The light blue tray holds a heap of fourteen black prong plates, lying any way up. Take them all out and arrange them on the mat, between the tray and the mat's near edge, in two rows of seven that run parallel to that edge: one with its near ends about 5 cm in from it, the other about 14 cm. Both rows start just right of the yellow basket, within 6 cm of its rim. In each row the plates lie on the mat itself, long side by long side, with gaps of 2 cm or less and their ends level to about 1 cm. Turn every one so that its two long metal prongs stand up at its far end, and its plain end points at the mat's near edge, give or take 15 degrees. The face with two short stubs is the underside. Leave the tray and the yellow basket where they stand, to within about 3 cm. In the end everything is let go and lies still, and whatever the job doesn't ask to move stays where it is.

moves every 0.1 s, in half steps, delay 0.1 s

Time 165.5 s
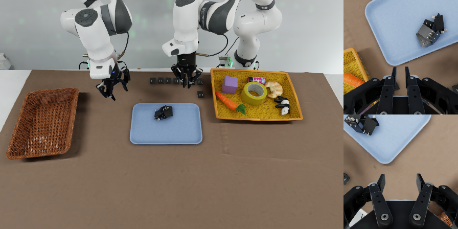C554 R450680402513599500428510431063e406577511 L521680415509598481410516540018e588582516

R428474479508514494500 L434514487498526492500
R444476483506510494500 L442510487500520494500
R442472479506508494500 L444506489502518496500
R468474485504504496500 L450502489504518496500
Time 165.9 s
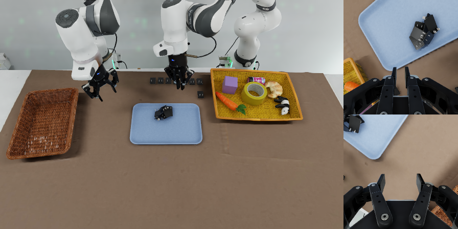C554 R440679399515599501422512438063e405577511 L515683415513596477416523549018e589581508

R458470481506506496500 L436500491504526494500e452516481
R470474483506502496500 L448494487500522494500
R480478488 L446498487496528484500
R494482490 L440506489492534476500
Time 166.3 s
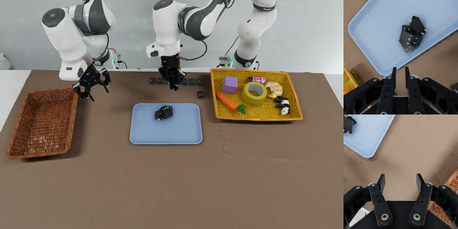C554 R432677397516599501419514444063e405577511 L507684415514597479423524559018e586582501

R504486494504494498500 L430510485491540468500
R506488494504494498500 L424514481489542464500
R506488494502494498500 L422518477491542464500
R506488494502494498500 L422520475493544464500
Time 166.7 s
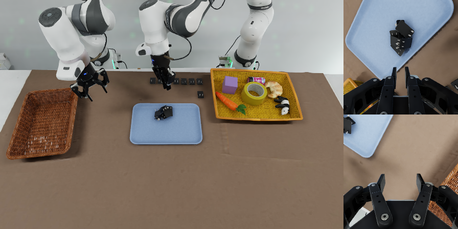C554 R431676397517599501418514444063e405577511 L499686417521594474440533573018e575587506

R506490494502494498500 L424518473495542464500
R506494494 L424516473497542464500
R504500494 L424518473501542466500
R504504494 L424520473503542466500
